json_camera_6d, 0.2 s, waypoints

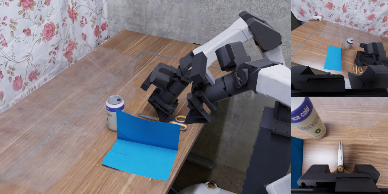R 69 84 1132, -46 60 65, 38 -54 76, 21. L 128 47 857, -76 33 56, 22 -68 70, 61. Camera 732, 0 -82 -57
{"right": {"position": [0.069, 0.084, 1.132], "rotation": [-0.806, -0.592, -0.017, 0.377, -0.535, 0.756], "gripper": 0.021}, "left": {"position": [0.128, 0.047, 0.857], "rotation": [-0.610, -0.655, -0.446, 0.221, -0.681, 0.698], "gripper": 0.061}}

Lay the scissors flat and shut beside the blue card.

{"right": {"position": [0.074, 0.086, 1.133], "rotation": [-0.810, -0.586, -0.014, 0.378, -0.540, 0.752], "gripper": 0.046}, "left": {"position": [0.128, 0.047, 0.858], "rotation": [-0.611, -0.655, -0.445, 0.222, -0.681, 0.698], "gripper": 0.060}}
